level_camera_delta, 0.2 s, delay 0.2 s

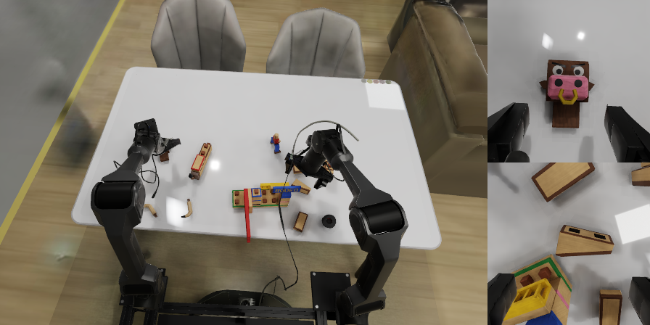R 195 857 448, -12 99 -1, 87 10 -48, 87. L -301 888 584, -12 87 48, 97 0 26, 58. Camera 960, 0 86 51, 100 0 0

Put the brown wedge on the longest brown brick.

R517523510500516488501 L500499500500500500501
